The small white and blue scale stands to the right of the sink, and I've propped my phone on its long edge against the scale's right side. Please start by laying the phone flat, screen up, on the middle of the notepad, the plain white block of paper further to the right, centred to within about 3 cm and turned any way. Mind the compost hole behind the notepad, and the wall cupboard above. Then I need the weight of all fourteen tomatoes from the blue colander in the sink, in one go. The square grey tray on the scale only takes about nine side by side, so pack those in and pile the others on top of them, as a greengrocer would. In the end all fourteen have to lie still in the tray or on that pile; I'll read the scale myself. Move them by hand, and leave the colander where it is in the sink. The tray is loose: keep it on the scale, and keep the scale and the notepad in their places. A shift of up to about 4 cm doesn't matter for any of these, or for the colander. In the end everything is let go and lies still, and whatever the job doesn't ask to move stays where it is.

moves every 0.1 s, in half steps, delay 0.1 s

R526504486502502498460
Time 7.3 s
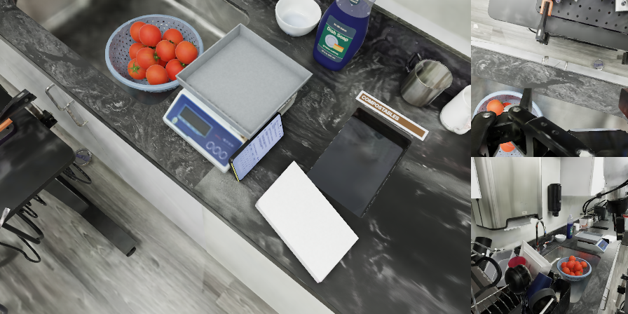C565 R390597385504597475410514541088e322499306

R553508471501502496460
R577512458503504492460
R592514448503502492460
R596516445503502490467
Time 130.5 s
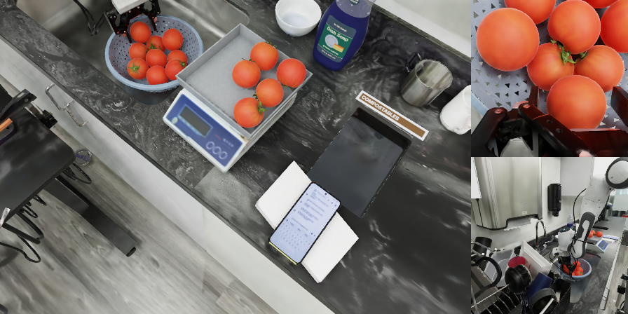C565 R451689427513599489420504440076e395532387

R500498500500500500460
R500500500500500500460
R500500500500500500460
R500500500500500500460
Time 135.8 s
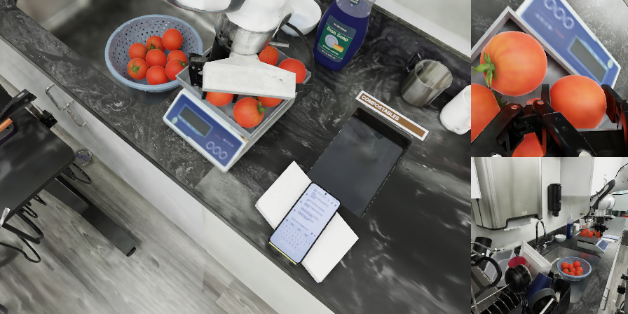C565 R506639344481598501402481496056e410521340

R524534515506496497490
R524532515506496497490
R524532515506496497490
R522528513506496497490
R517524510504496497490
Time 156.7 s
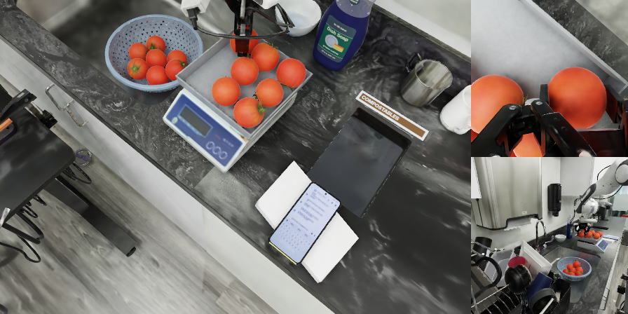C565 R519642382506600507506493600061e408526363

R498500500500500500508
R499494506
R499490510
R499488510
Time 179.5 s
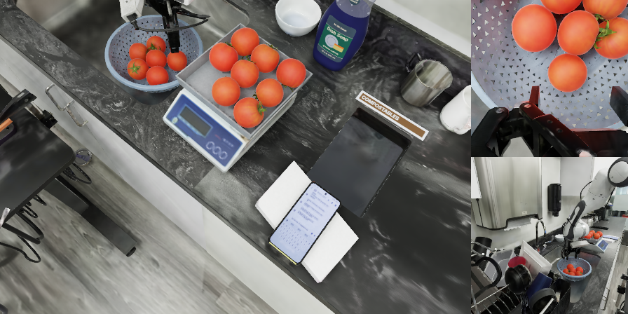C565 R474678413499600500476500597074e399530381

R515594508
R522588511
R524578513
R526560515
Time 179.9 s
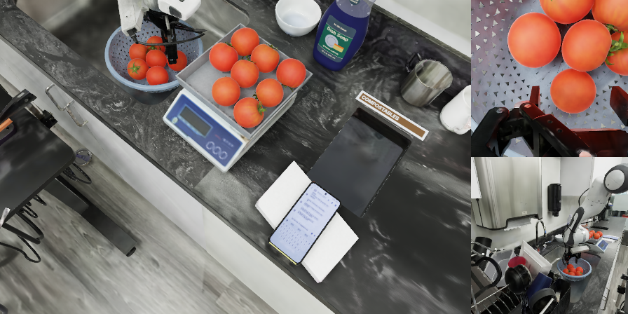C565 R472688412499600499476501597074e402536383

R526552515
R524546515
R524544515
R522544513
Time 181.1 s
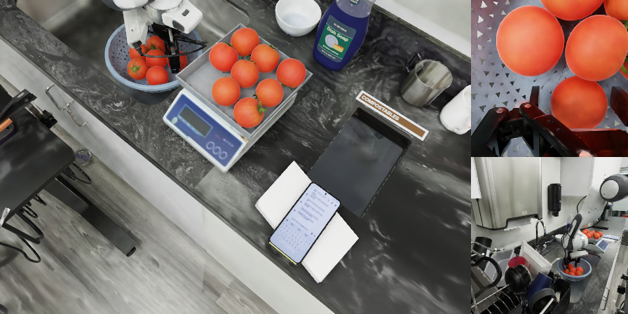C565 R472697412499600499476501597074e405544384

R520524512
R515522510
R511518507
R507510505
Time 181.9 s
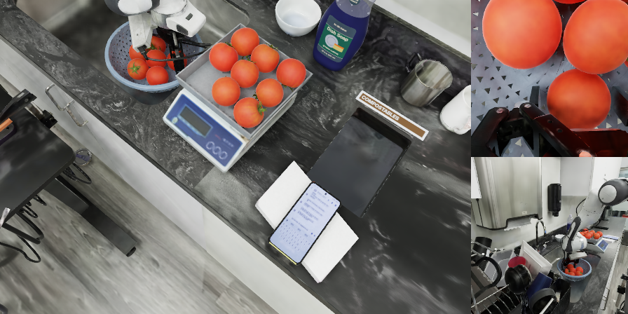C565 R475701414501600500476500597074e407548384

R496494497
R496494497
R496494497
R496494497
R496494497
R496494497
R496494497
R496494497
R496496497
R496496497
R496498497
hold
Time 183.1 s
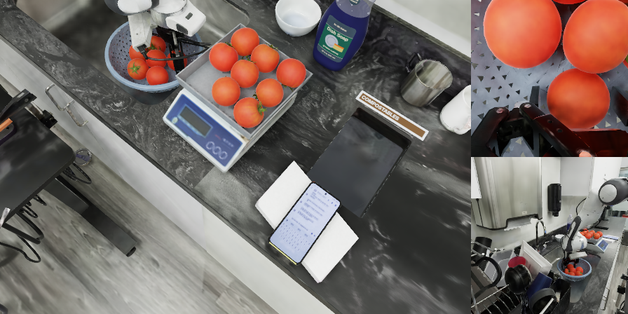C565 R475700414501600500476500597074e406547384

hold
hold
hold
hold
R502500502500500500460
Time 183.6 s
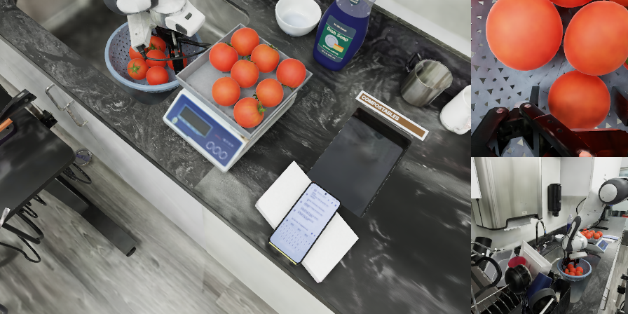C565 R475700413500600500476500597074e406547384

R502500502500500500460
R502500502500500500460
R502500502500500500460
R502500502500500500460
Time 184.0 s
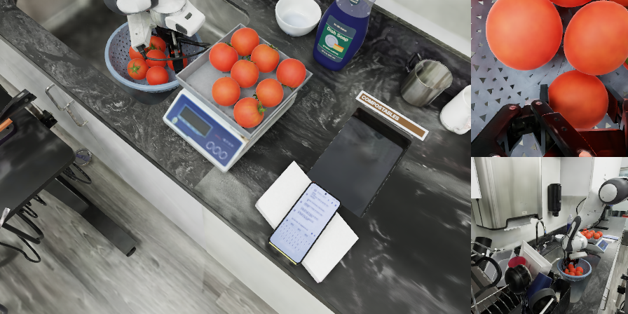C565 R475700414500600500476500597058e406547384

R502500502500500500460
R502500502500500500460
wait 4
R502468502
R502434500
R505398489
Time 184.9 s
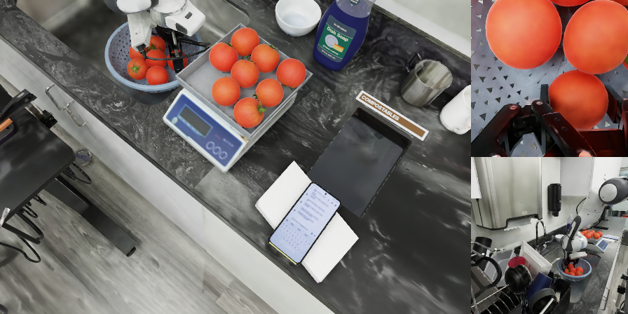C565 R475700414500600500476500597057e406547384

R501374476498502502490
R501360449498504502490
R503358431496506503490
R503360417496506503490
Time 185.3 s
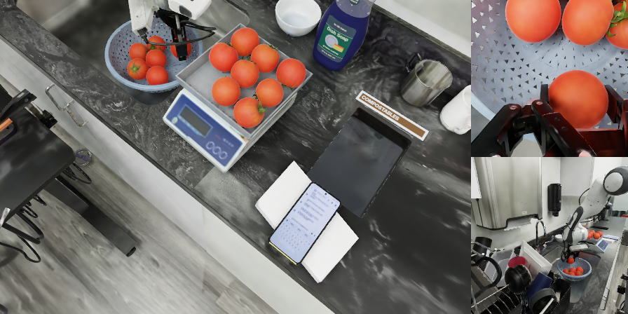C565 R479683412501600502478499598057e403535380

R504362411496506503490
R504364411496506503490
R504366411496506503490
R506368410496506503490
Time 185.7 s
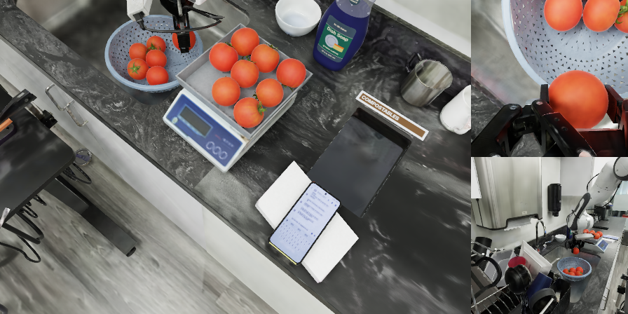C565 R483663401501600501483499598057e398522373

R508370410496506503490
R514376405498506500490
R517380401498508500490
R522394390496508501490
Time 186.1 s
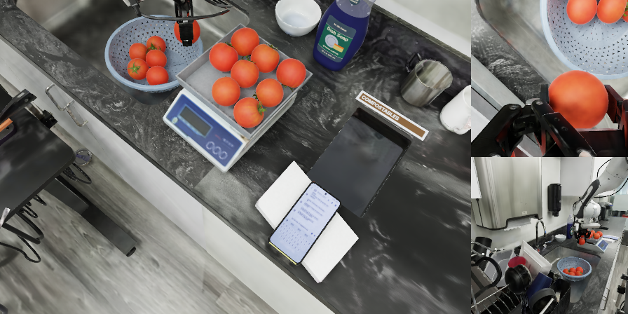C565 R487646391500600501486499599057e393513366

R527406381496506501490
R527440385496504501490
R528466391496504501490
R529488401496504501490
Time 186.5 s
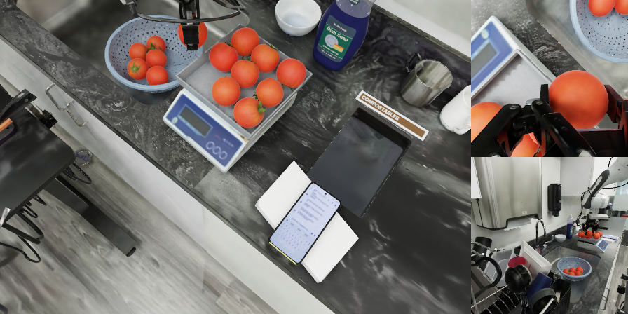C565 R492631375500600502491498600057e390506358

R523498432
R522518449
R521532463
R524542469
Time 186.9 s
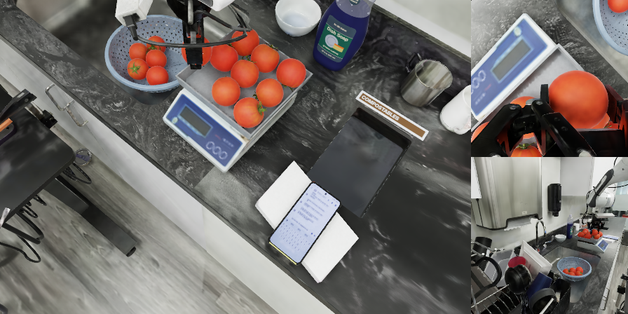C565 R494630362500600502493498600057e390506354

R523548477
R524548487
R526544497
R527540503
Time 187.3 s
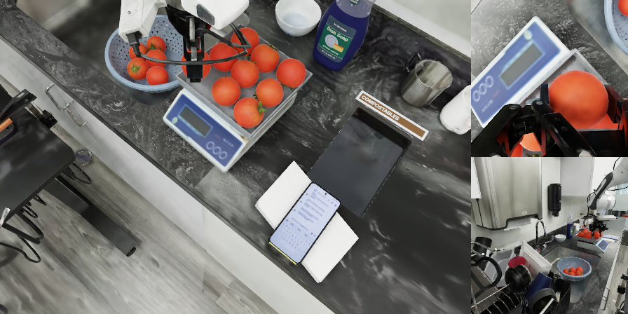C565 R494635357498600501493499600057e393508354

R527530503
R527526503
R524526501
R524528501
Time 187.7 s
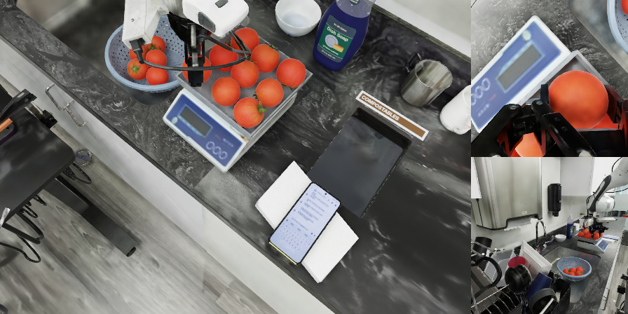C565 R494638358498600501492499600057e395509355

R524530501
R524526499
R524520499
R524514499
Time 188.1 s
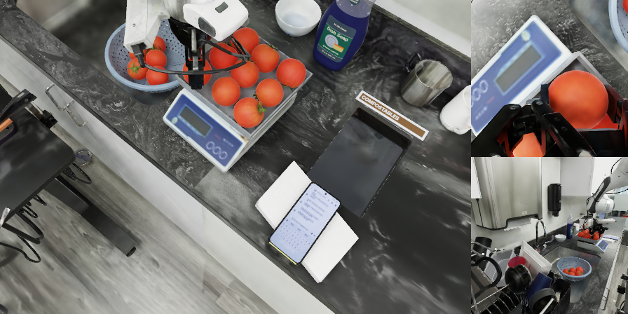C565 R494641358498600501492499600057e396510356

R524512501
R524510501
R520510501
R514510500
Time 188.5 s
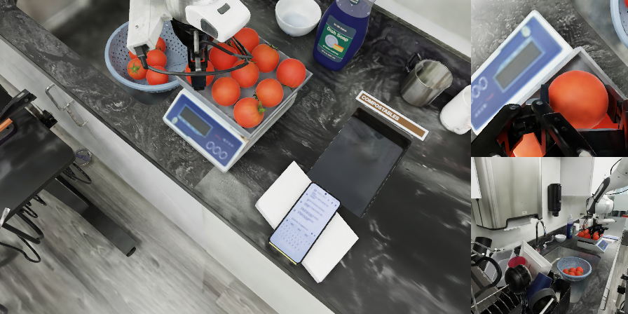C565 R496641358500600501492499600057e397511356

R508506501
hold
hold
R498496500
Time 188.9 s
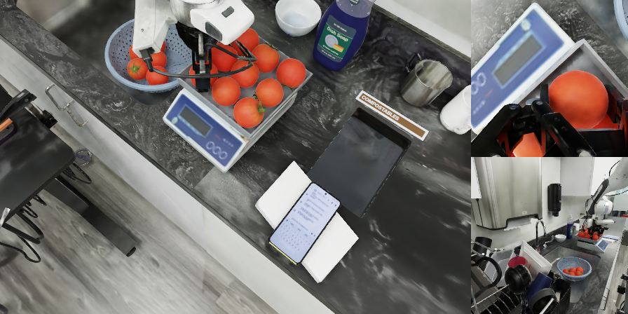C565 R498643358500600500492500600057e398512356

R496496501
R496496499
R496496499
R496496499
R496496501
R496496501
R496496501
R496498501
R496496501
R496498501
R494498501
R494498501
R494498501
R494500499
R494500499
R494500499
hold
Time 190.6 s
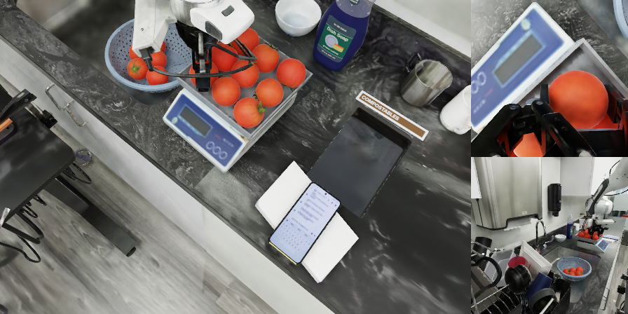C565 R498642358500600501493500600057e398512356

hold
hold
hold
hold
R502500500498502500514
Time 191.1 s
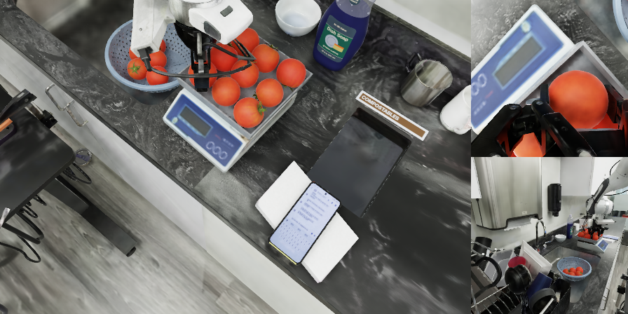C565 R497642358500600501493499600057e398512356

R502500500498502500507
R502500500498502500507
R500502500
hold
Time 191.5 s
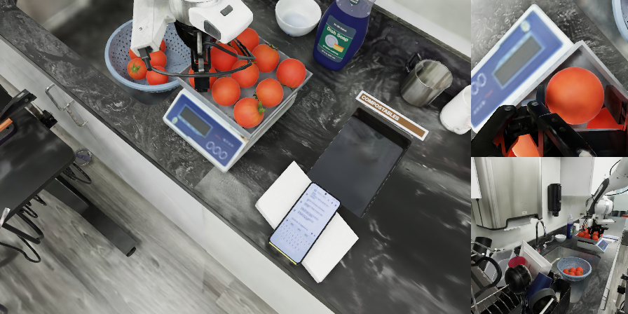C565 R497642358500600501493499600064e398512356

hold
hold
hold
R500504498
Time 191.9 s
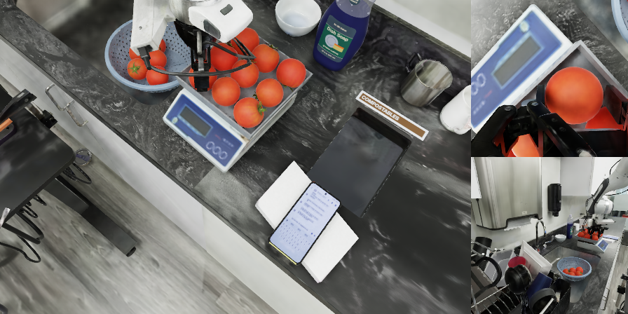C565 R497642358500600501493499600064e397512356

R500504498
R500470498
R498434500
R483424522498510500500
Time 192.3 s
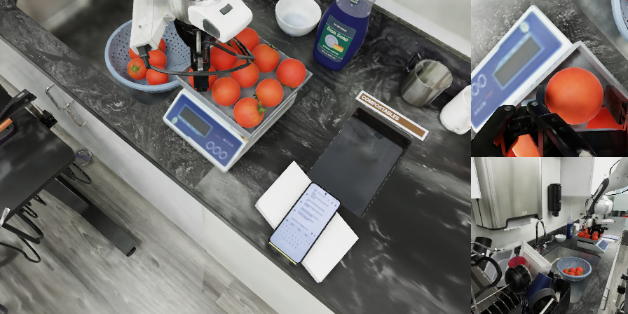C565 R497641358500600500494500600064e397511356

R470422546498524500500
R452448567496534501500
R439476577494538501500
R442496564494532503500
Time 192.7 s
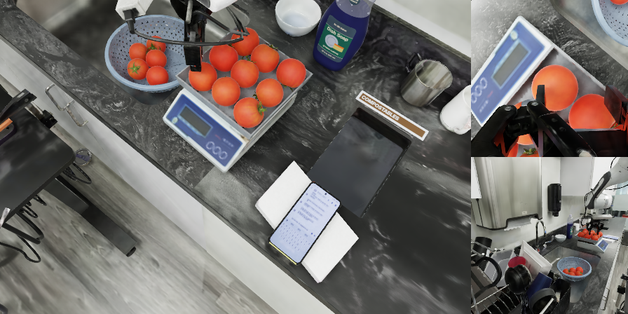C565 R494632364500600498506502600064e391507357

R443518558494532501500
R447530553494534501500
R455532544494532499500
R461540543494536497500
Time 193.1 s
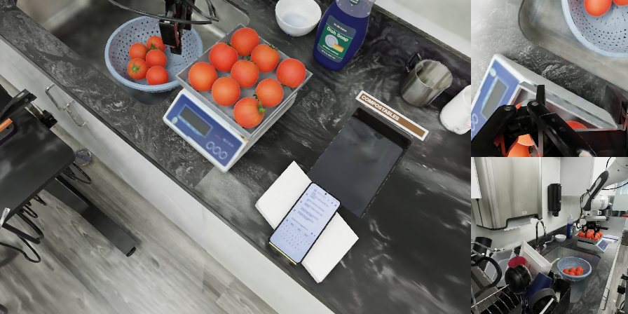C565 R486634374497600496521504598064e388506361

R469546542492542497500
R472560544492548497500
R474572548490550497500
R486558534494536497500
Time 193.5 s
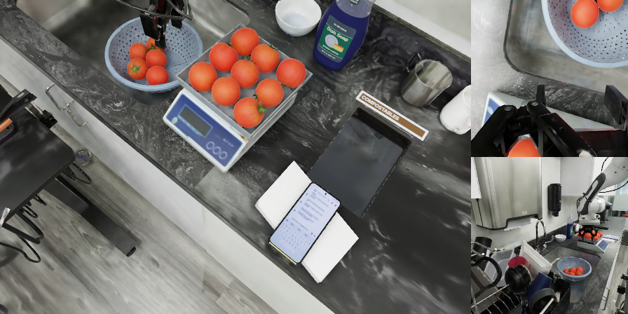C565 R478640382495600492544509590064e386507366

R487564536494534497500
R487568538496538497500
R493558535497534496500
R489566542496536497500
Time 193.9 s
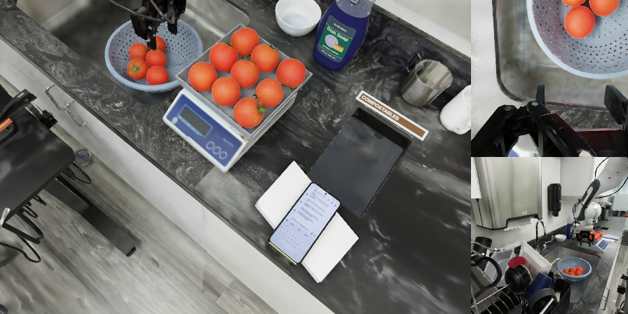C565 R473649387493599489559513579064e387511372

R488572548496538497500
R494566543497534496500
R494572549496534497500
R494572549496534497500
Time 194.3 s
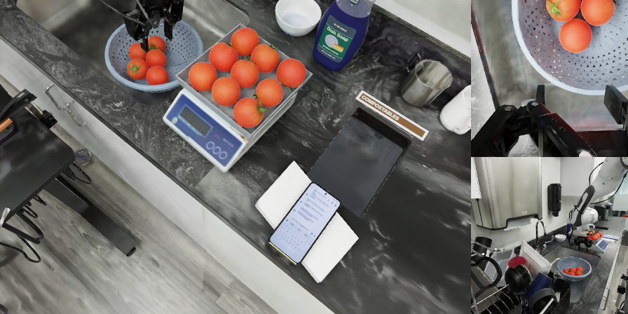C565 R468657392491599487572515567064e387515378

R496568549497534496500
R500566542499526496500
R502562532499520496500
R507554525502514498500
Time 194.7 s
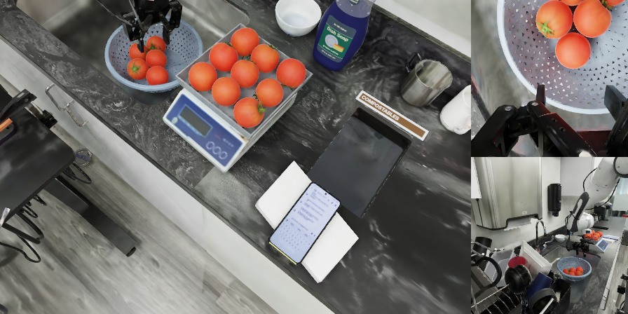C565 R465665397490598485581517556064e388520383

R509546521502512498500
R511540521504510497500
R511536521504508497500
R511534521504508497500
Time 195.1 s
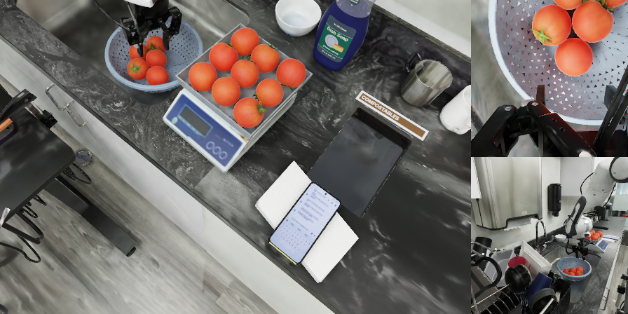C565 R464671398489598484585518550064e389524386

R509534521504506497500
R509534521504506497500
R511528519504506497500
R511524519506504497500
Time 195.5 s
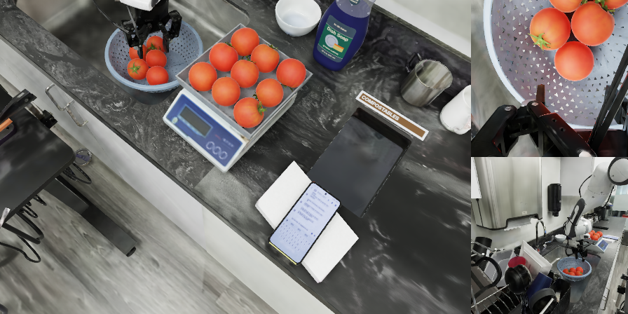C565 R463673398489598484586518548064e389526387

R513518519506502499500
R512516517
R512514517
R512514517
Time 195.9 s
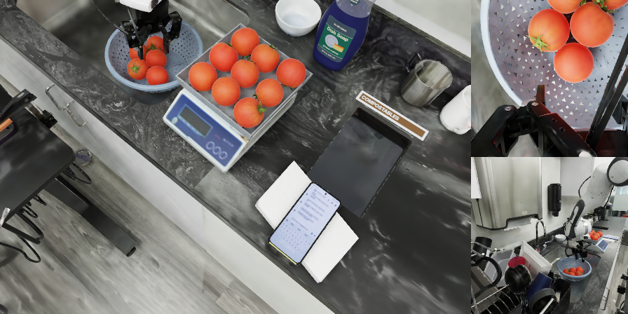C565 R463674399489598484586517547064e390527388

R512514513
R509510507
R506506501
R504502499
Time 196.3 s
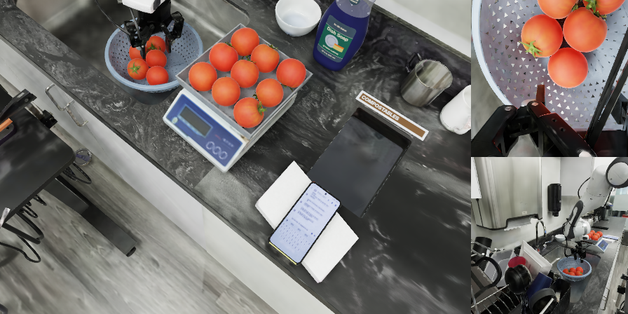C565 R464676401489598486587516546064e391528388

hold
hold
R498496502
R496498501
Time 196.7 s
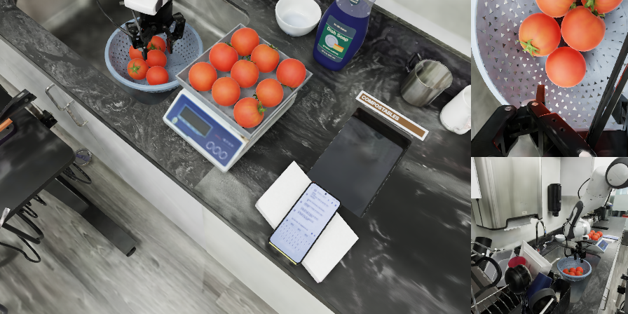C565 R465676401489598487587516547064e391529388

R496498501
R496498501
R498496498
R498496498
R498496498
R498496498
R498496498
R498496498
R498496498
R498496498
R498496498
R498496498
R493526495498500498515
R491556491498500498515
R489572489498500498513
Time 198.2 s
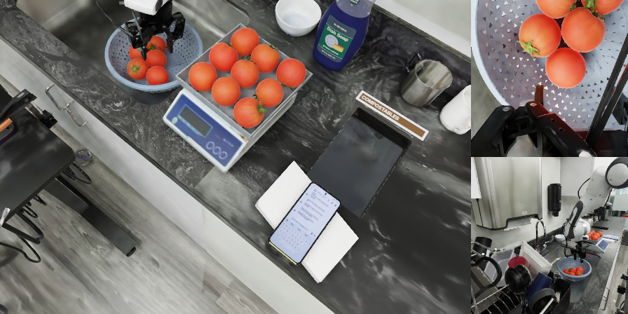C565 R465677401489599487587516547071e391529388

R491590489
R494592489
R499584490
R505574493
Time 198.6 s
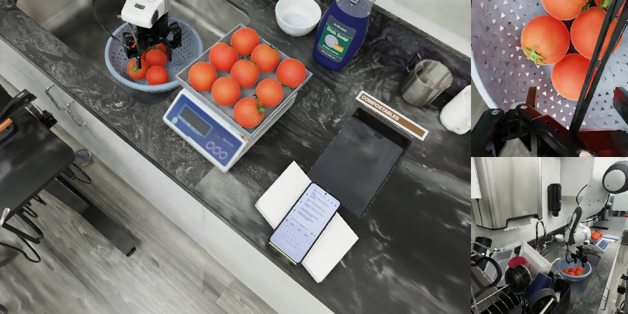C565 R462686399489598486587516547079e393533390

R510556499
R512548502
R513542504
R513542506
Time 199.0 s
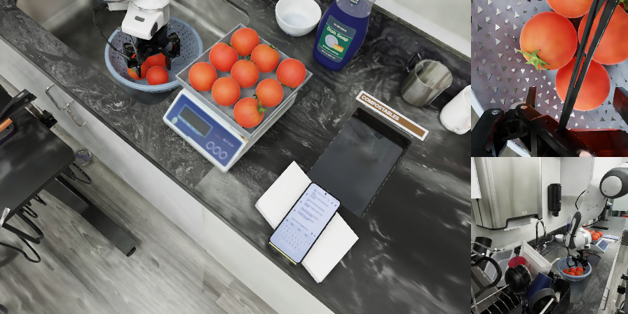C565 R461692397489598485587516547079e395538391

R511542505
R511544505
R510544503
R510542503
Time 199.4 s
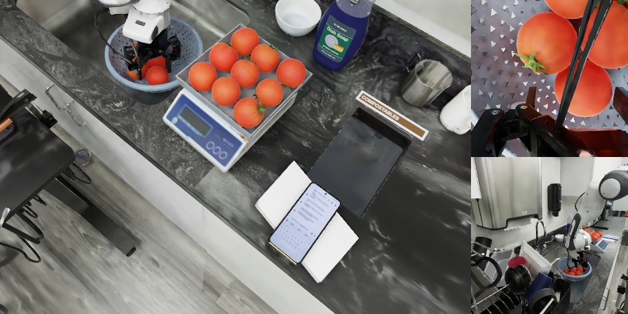C565 R461694397489598485587516547079e396539392

R510536503
R511530505
R511526507
R511522507
